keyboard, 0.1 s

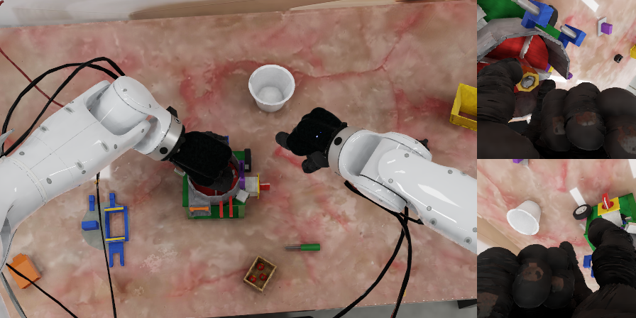R 114 987 376, -23 96 -14, 46 -2 -89, 33, tips 8 -124 200, 6 -170 199, 8 -122 129, 21 -120 123, 32 -118 111. L -45 1045 371, 3 99 11, 96 0 -27, 35, tips -11 119 190, -11 169 193, -1 122 126, 9 123 120, 18 125 100. Camera 1214, 0 94 35, 100 0 0

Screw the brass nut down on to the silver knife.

R> z2 L> k1 q9 z3
